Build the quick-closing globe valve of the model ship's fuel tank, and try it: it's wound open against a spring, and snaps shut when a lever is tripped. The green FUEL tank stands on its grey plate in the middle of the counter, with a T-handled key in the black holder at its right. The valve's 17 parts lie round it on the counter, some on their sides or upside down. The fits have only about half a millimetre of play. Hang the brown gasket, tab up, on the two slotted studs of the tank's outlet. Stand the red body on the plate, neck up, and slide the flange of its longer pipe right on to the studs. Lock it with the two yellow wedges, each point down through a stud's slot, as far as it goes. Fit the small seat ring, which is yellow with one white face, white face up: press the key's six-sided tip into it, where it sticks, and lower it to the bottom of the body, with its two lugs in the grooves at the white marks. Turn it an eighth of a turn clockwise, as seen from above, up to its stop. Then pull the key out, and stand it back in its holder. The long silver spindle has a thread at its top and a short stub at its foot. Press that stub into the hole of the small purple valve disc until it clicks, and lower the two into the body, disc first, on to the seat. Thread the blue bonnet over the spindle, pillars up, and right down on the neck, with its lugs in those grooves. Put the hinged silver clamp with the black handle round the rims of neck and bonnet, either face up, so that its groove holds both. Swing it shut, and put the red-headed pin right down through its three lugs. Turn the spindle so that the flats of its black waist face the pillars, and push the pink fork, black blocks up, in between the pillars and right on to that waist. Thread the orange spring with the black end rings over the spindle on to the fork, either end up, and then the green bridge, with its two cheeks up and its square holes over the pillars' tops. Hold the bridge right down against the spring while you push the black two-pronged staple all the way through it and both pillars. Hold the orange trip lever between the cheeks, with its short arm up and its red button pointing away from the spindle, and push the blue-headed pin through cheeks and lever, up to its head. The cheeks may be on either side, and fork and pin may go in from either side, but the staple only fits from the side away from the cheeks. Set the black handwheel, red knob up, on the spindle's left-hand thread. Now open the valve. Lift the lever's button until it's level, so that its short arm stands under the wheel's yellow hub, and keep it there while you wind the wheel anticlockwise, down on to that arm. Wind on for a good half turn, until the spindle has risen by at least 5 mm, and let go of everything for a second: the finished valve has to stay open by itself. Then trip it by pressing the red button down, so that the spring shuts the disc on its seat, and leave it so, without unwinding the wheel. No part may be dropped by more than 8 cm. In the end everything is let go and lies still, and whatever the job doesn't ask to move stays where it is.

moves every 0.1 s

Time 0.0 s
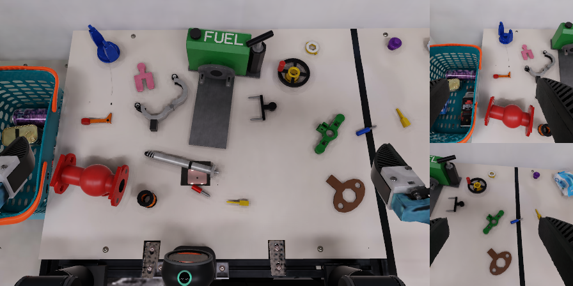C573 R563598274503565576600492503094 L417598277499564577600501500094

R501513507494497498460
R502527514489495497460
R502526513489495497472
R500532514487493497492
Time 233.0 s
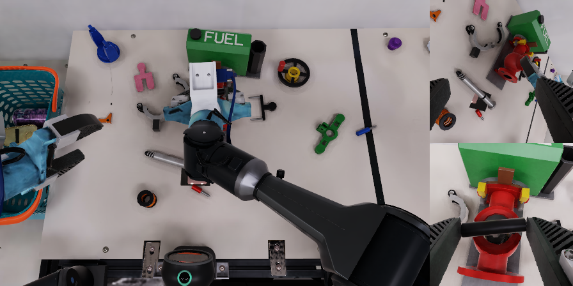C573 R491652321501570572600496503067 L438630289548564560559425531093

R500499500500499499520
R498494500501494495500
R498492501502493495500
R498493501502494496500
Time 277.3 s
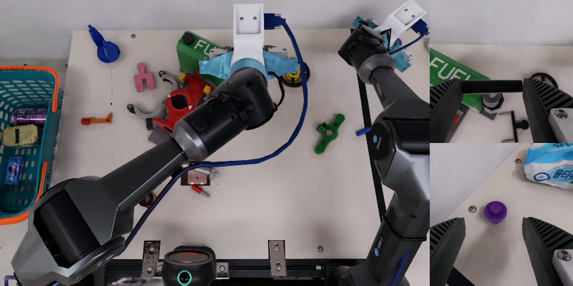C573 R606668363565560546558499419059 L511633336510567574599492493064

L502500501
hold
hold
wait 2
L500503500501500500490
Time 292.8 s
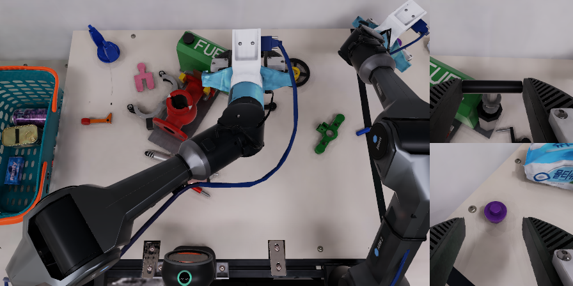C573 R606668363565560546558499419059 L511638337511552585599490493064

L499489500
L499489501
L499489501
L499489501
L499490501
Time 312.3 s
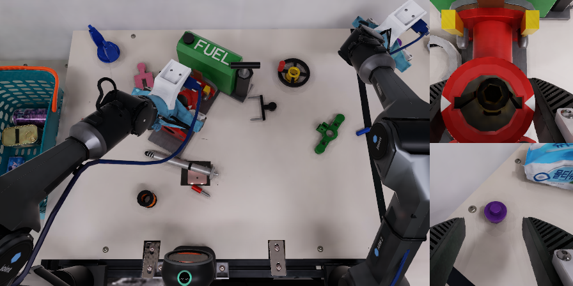C573 R606668363565560546558499419059 L475669320526587541586499448072

L505500500500497500490
L508500500500495500490
L512500500500493499490
L515500501499491498490
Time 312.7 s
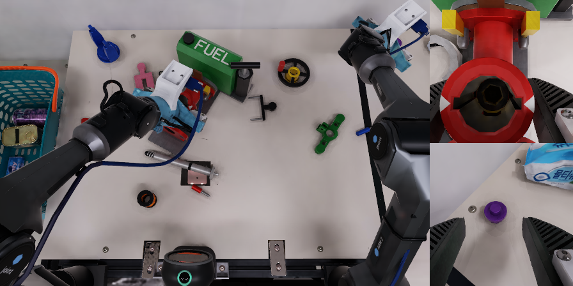C573 R606668363565560546558499419059 L475669320523588543587501450072

L519499501499489498490
L522499502499489497490
L524498502499488495490
L525497501500490494490
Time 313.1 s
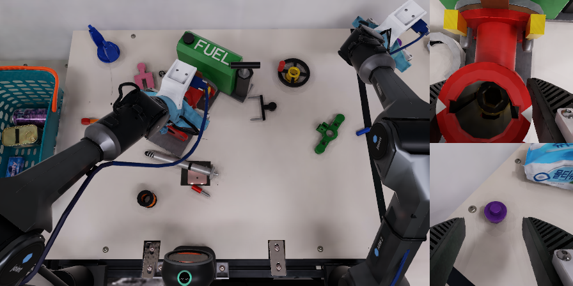C573 R606668363565560546558499419059 L475670321516589543590506456072

L527497501500490493490
L529497502500490492490
L530496502500491491490
L531496502501491491490
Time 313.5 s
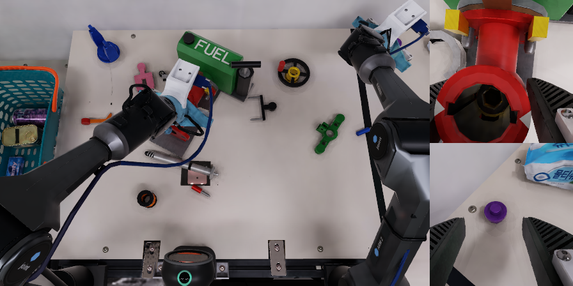C573 R606668363565560546558499419059 L476670321512589544592507460072

L532496502501491490490
L531496502501492490490
L530496502501494490490
L529496502502495490490
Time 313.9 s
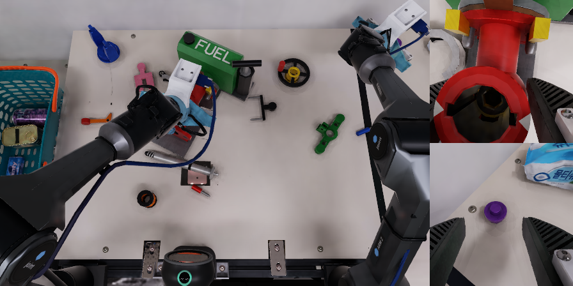C573 R606668363565560546558499419059 L477670321510589544593508463072

L529495502502495490490
L529495502502495489490
L529496502502495489490
L529496502502495489490
L529495502502495489490
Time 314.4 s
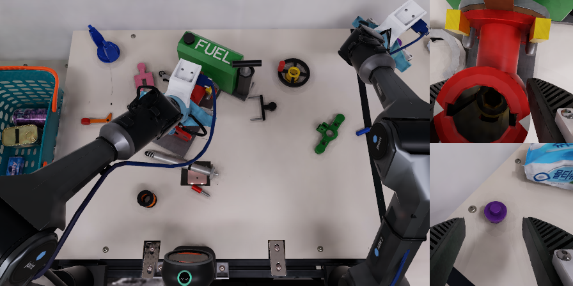C573 R606668363565560546558499419059 L477670321509589544593508464072

L529495502502496489490
L529495502502496489490
L529495502502496489490
L529496502502496489490
L529495502502496489490
L500500500500500500490
hold
L503500500
L503500500
L504499500
L505499500500498499490
L506498500
L507498500500497499490
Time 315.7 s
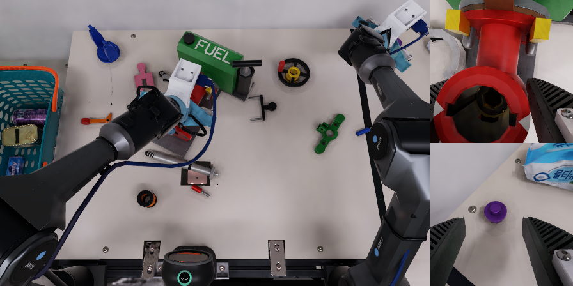C573 R606668363565560546558499419059 L477670321509589544593508464072

L508497500500496499490
L509497500500496499490
L510497500500495498490
L511497500500495498490
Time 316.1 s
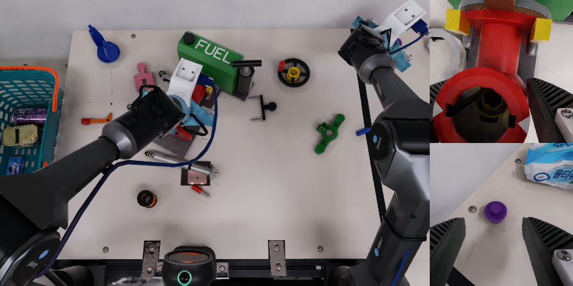C573 R606668363565560546558499419059 L477670321508590543593509465072

L512497500500494497490
L514497500500494497490
L515496501501494497490
L516496501501494497490
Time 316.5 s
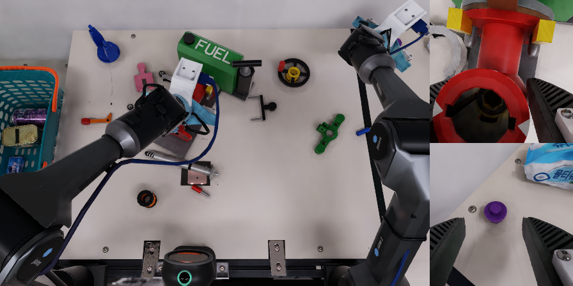C573 R606668363565560546558499419059 L477670321505590542594509468072

L517496501502495496490
L518496502502496496490
L519496502502496496490
L520496502502496496490
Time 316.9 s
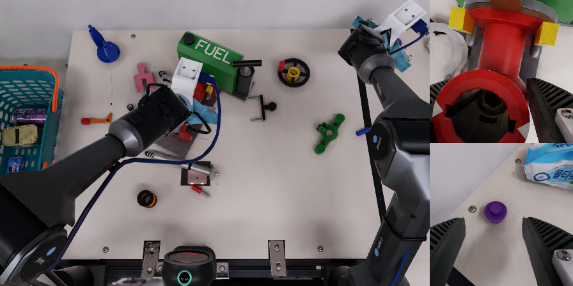C573 R606668363565560546558499419059 L476670321503591542595510471072

L521496502503496496490
L522495502503496496490
L523495503503497496490
L523496503503497496490
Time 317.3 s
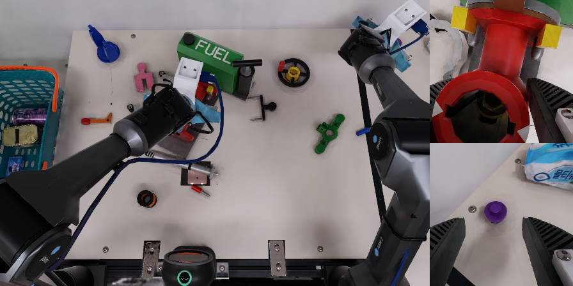C573 R606668363565560546558499419059 L477670321501591541596510475072

L523495504504498496490
L523495504504499495490
L522495504504500495490
L522495504504501495490
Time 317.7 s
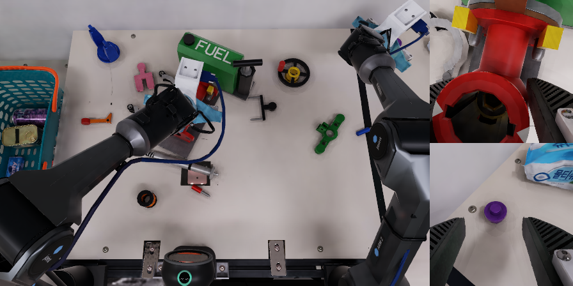C573 R606668363565560546558499419059 L477670321500591541597510477072

L522495504504501495490
L522495504504501495490
L522495504504501495490
L522495504504501495490
L522495504504501495490
L522495504504501495490
L522495504504501495490
L522495504504501495490
L522495504504501495490
L500500500500500500490
hold
L502500500
L502500500
L502500501500500500522
L502500501500500500522
L502500500500500500519
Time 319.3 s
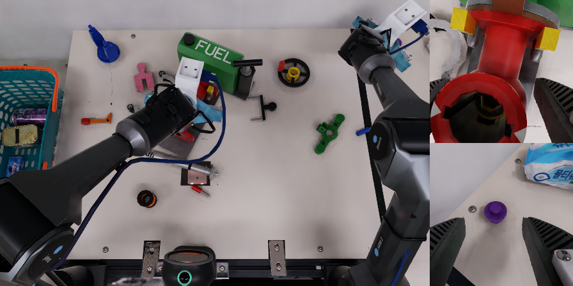C573 R606668363565560546558499419059 L478670321501591542597510477091

hold
hold
hold
L498500500
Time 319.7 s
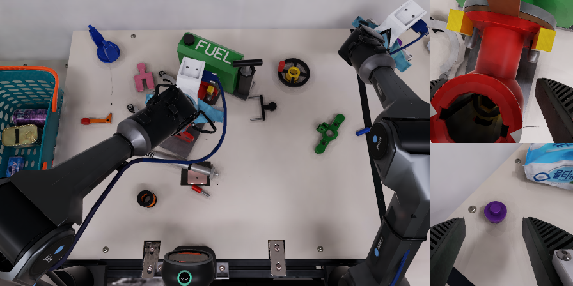C573 R606668363565560546558499419059 L478670321501591542597509476093

L498500500
L498500499
L497501499
L497501499
L498501499
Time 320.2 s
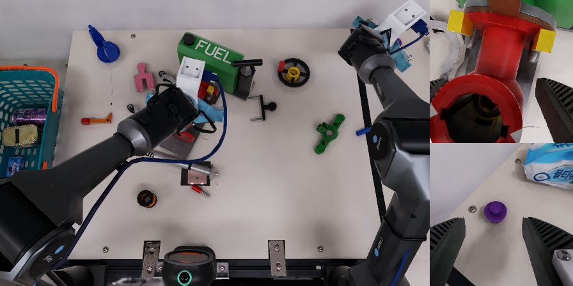C573 R606668363565560546558499419059 L478670321501591542597510477093

hold
hold
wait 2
L500491498
L500483495
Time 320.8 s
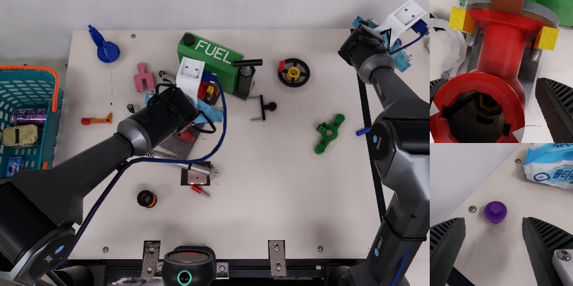C573 R606668363565560546558499419059 L477670320500591541597511477093

L501473494501500499500
L504464494502500498500
L507461497504500496500
L508462499504501495500
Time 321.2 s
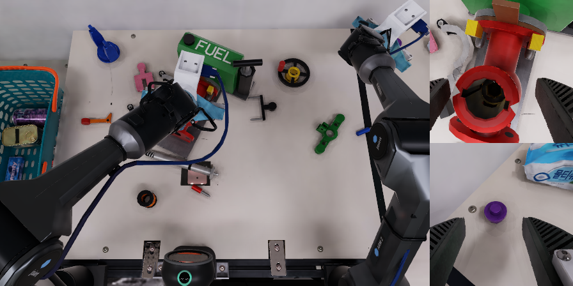C573 R606668363565560546558499419059 L478661319500590543597510477093

L507461504507501493500
L506459508509501492500
L500462520513502492500
L495466532518505492500
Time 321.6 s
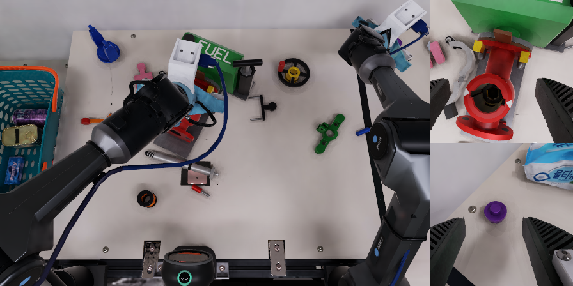C573 R606668363565560546558499419059 L480650322507586550597506476093

L495475531516505494500
L489481533517507496500
L487483534519509497500
L487483533521513497500
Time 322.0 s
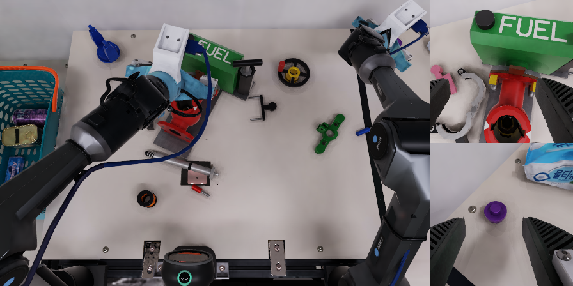C573 R606668363565560546558499419059 L476647332515576563595506470093

L488483531522514497500
L488483526523515497500
L489482522523516497500
L494485510520519496500
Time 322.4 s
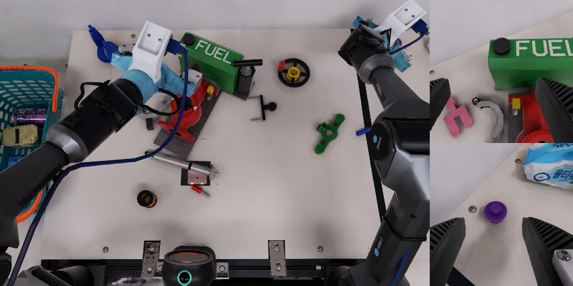C573 R606668363565560546558499419059 L470645340527561574590512458093

L499486502518518497500
L504490496511516496500
L507493487509519495500
L508496479508521493500
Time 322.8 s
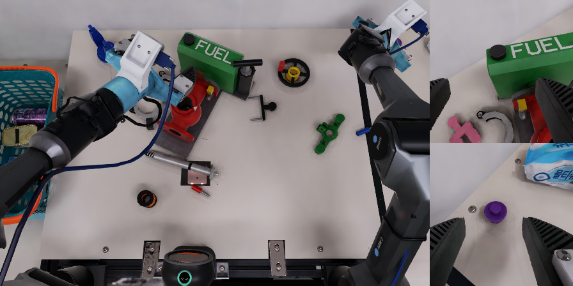C573 R606668363565560546558499419059 L470645339543551575581516443093

L508498473508521493500
L507497472507519492500
L507495474506516493500
L507494476505514494500
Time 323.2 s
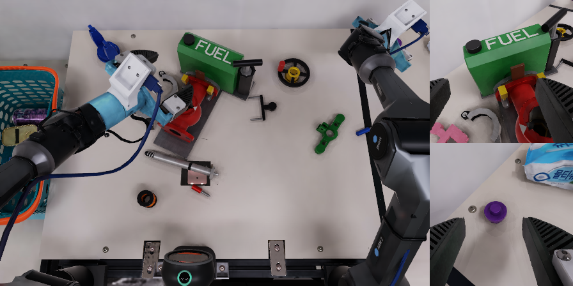C573 R606668363565560546558499419059 L472647331559544568570514430093

L506494478504511494500
L505495479503510495500
L504495480503509495500
L504496481502508495500
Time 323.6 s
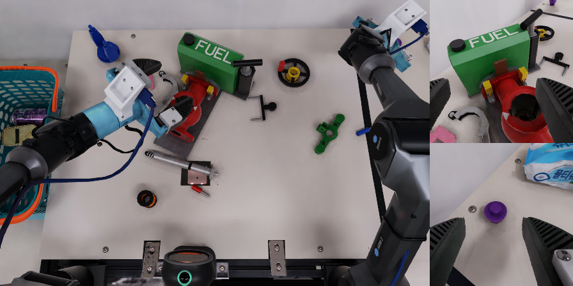C573 R606668363565560546558499419059 L473647325567540562563512423093

L504497481502508495500
L504498481501507495500
L503500482500507495500
L503503484499506495500
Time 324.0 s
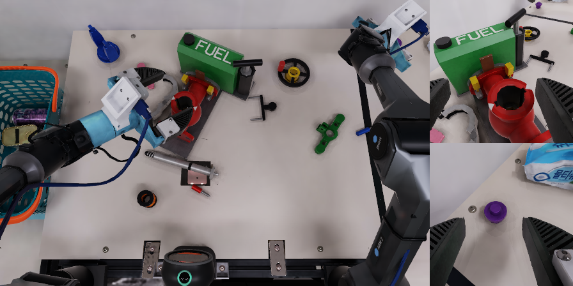C573 R606668363565560546558499419059 L473648320573538557559510419093

L502508487497504496500
L502512489496502498500
L501513492496501499500
L501511493496501499500
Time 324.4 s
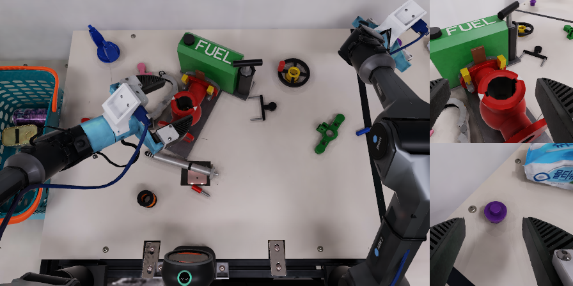C573 R606668363565560546558499419059 L473652318574540555557506418093

L501510494496501498500
L501509495497501498500
L501509494497501499500
L501508494497501498500
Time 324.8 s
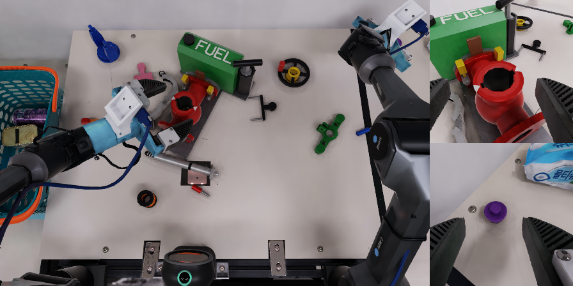C573 R606668363565560546558499419059 L473655317574542553557504418093

L501507494497501498500
L501505495498501498500
L501501496
L501499496
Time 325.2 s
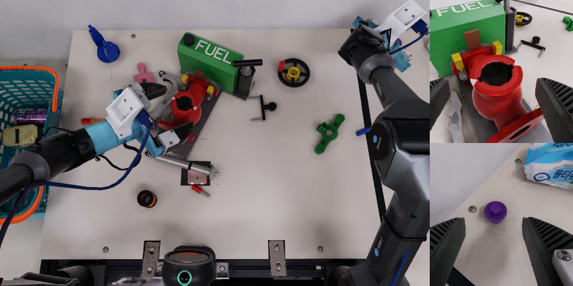C573 R606668363565560546558499419059 L473657316574543552557502418093

L502499497
L502499497
L502498496
L501498497
hold
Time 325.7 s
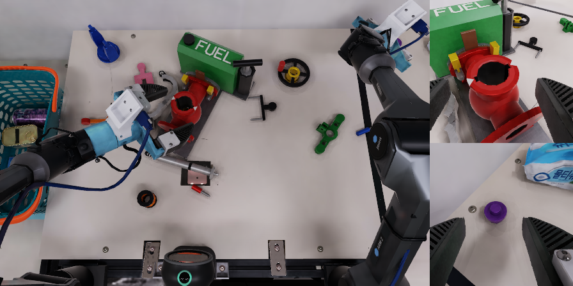C573 R606668363565560546558499419059 L474657315575542551556501417093

hold
hold
hold
hold
L504502504500500500485
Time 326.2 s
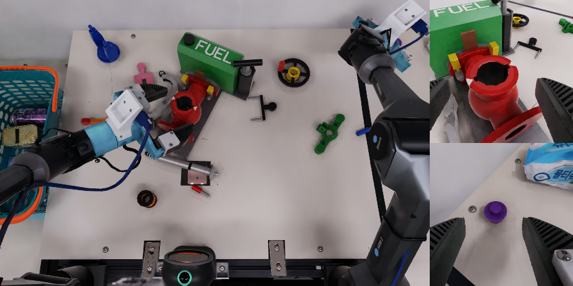C573 R606668363565560546558499419059 L474657315575542551556501417090

L507503506500500500485
L507504507500499500491
L508502509
L508502509
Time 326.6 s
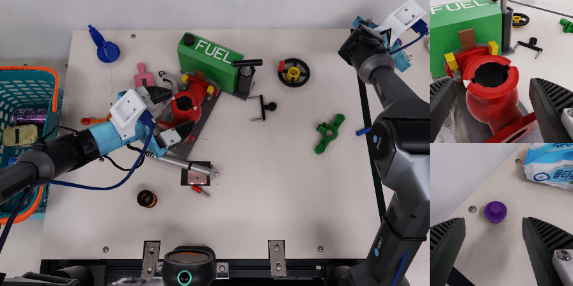C573 R606668363565560546558499419059 L475659316575542551556500417079

L507502509
L506502509
L506503509
L506504509
